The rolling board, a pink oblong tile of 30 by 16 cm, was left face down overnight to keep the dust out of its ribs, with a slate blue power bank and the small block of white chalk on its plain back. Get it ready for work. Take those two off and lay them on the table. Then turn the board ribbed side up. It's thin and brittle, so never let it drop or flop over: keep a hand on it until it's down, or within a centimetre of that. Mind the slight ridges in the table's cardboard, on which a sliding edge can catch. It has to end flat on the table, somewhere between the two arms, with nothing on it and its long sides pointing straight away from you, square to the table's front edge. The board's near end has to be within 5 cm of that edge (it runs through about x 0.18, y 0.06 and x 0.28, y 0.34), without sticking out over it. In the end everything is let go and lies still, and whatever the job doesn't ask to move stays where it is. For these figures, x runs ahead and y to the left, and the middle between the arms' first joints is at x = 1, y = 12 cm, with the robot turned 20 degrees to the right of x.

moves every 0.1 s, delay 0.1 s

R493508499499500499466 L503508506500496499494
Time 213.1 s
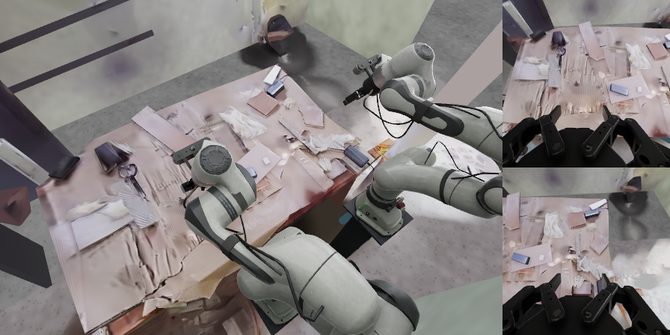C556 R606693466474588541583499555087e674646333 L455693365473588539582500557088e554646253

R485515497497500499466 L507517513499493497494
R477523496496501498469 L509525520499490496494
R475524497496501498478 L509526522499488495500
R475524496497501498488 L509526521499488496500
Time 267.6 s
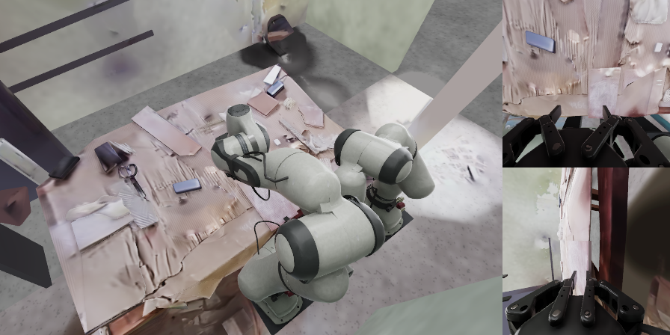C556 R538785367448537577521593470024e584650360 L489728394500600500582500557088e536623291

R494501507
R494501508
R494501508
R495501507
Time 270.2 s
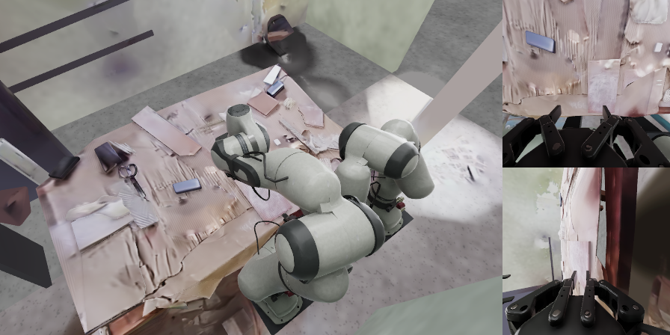C556 R537778366448538577521593469024e588644362 L489728394500600500582500557088e536623291

R510478488
R505492496
R501503502
hold
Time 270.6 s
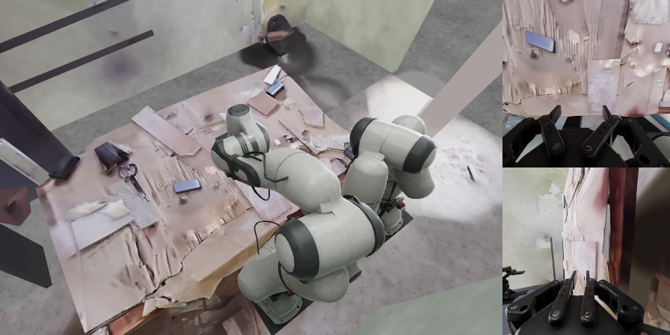C556 R540773364449538577522593469024e594640361 L489728394500600500582500557088e536623291

R500498497
R501498498
hold
hold
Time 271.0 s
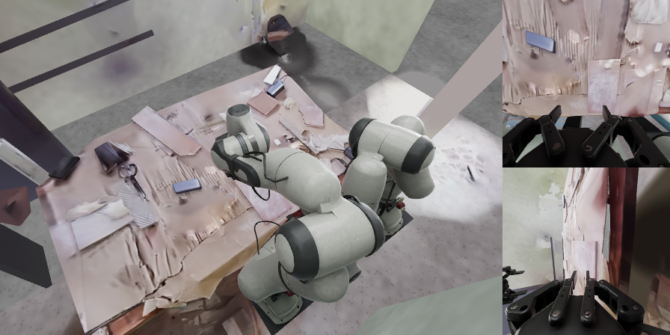C556 R540772363448537577521593469024e593640361 L489728394500600500582500557088e536623291

hold
hold
hold
hold
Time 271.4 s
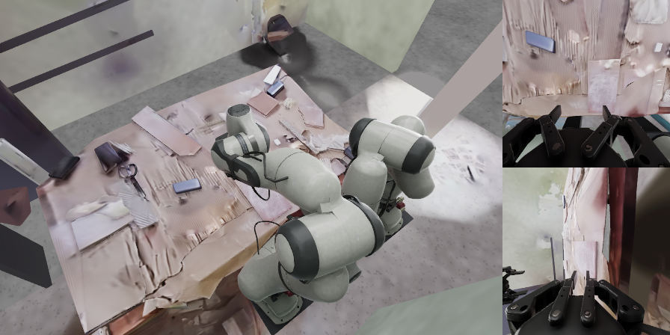C556 R540772363448537577521593469024e593640361 L489728394500600500582500557088e536623291

hold
hold
hold
hold
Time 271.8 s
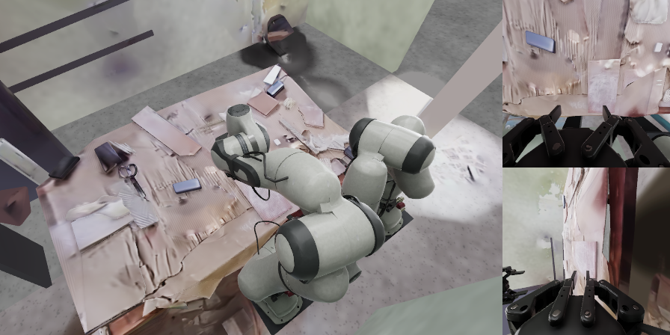C556 R540772363448537577521593469024e593640361 L489728394500600500582500557088e536623291

hold
hold
hold
hold
